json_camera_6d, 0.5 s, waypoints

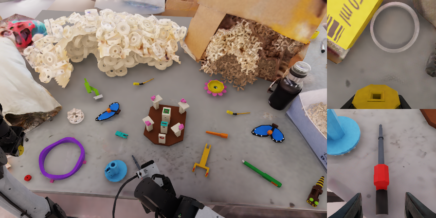R -47 247 678, -35 -7 93, 86 -40 30, 44. L -550 154 771, -15 60 78, 0 -79 61, 37. Camera 761, 0 -61 -80
{"right": {"position": [-0.047, 0.247, 0.678], "rotation": [-0.356, -0.913, -0.199, 0.865, -0.403, 0.300], "gripper": 0.044}, "left": {"position": [-0.550, 0.154, 0.771], "rotation": [-0.988, -0.095, -0.121, 0.002, -0.793, 0.609], "gripper": 0.037}}

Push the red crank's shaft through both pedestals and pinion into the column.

{"right": {"position": [-0.067, 0.239, 0.698], "rotation": [-0.342, -0.909, -0.237, 0.850, -0.407, 0.335], "gripper": 0.044}, "left": {"position": [-0.551, 0.154, 0.771], "rotation": [-0.988, -0.095, -0.121, 0.002, -0.793, 0.609], "gripper": 0.026}}
